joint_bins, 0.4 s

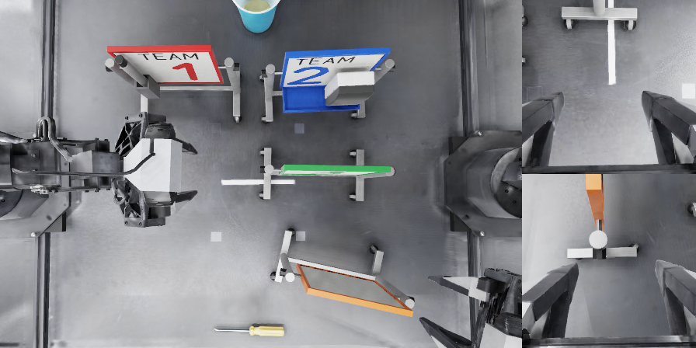R joints 65 -23 38 -36 73 88, -172 -253 202, 15 54 -83, 98 -21 4, 56. L joints 3 -18 40 -3 33 6, 17 101 170, 0 -56 -83, -100 0 0, 56. Camera -7 -9 722, 4 0 -100, 0 -100 0

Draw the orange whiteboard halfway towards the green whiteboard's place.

130 130 128 126 128 131 255 128 128 128 128 128 128 255
